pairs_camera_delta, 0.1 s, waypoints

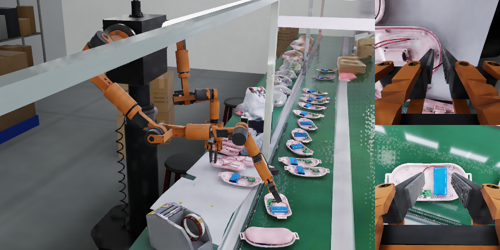R 359 284 1691, 48 83 28, -5 35 -94, 46. L 124 166 2040, 0 94 33, -92 -13 37, 14. Base. Camera 903, 0 -94 -34

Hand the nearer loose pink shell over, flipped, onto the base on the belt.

R: position x=-20 y=-41 z=-4 rotation rx=-0.8 ry=-0.2 rz=+0.0 grip=+1 | L: position x=+0 y=-21 z=-29 rotation rx=-5.4 ry=+1.1 rz=+0.6 grip=-14
